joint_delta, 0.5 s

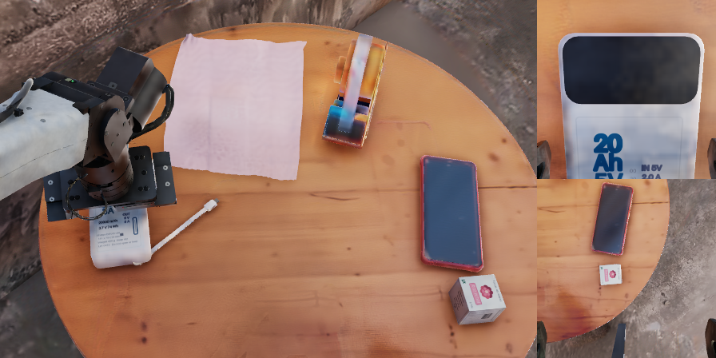R joints -12 77 98 -85 -7 -11, 273 -349 310, 46 3 -89, 1 -100 -2, 98. L joints -26 129 100 -48 -8 -34, 446 124 29, 26 4 -97, 16 -99 0, 98. Camera 8 0 707, 57 -8 -82, -5 -100 7

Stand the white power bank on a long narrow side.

L499504485514500509500
